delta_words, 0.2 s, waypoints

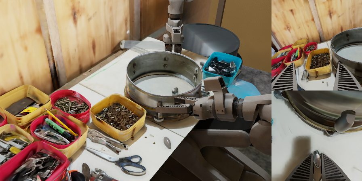R 195 861 1339, 0 98 -17, -100 0 -2, 22. L 116 687 807, -80 36 48, 58 30 76, 119. Camera 881, 0 61 79, 100 0 0

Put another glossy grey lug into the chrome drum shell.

R left 1 up 32 near 2 tipaway 0 close 5
